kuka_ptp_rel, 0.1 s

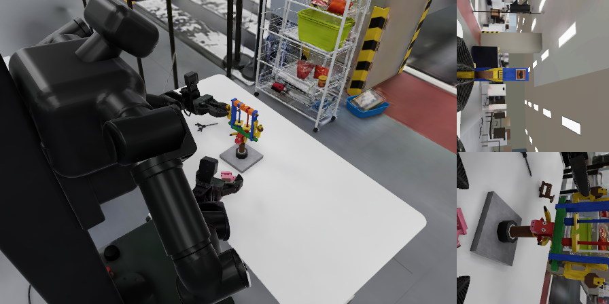R joints 3 -53 60 -119 -27 -8 -32, 331 -54 76, 82 48 -31, 51 -86 0, 94. L joints -25 27 -35 -51 55 -32 -84, 450 101 179, 11 -96 24, -99 -12 0, 8. Camera -163 -689 924, 45 57 -69, 79 -61 1

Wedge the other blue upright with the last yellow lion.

L: PTP_REL {A1 -0.11, A2 -0.16, A3 -0.02, A4 0.40, A5 0.00, A6 -0.10, A7 -0.16}
L: GRIP(0.0)
